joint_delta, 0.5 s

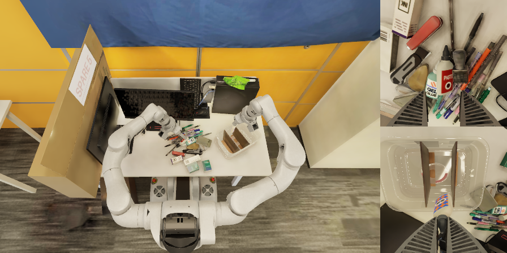R joints 16 -66 -95 -92 -102 76 -18, 577 -341 247, 27 15 -95, -48 88 0, 14. L joints 3 24 94 -65 100 -59 20, 580 -6 87, 6 -40 -91, 75 63 -22, 57. Camera -130 -25 1473, 49 -2 -87, -3 -100 1

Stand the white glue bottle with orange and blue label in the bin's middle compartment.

R547508436510510480494496 L494495508496514504506501
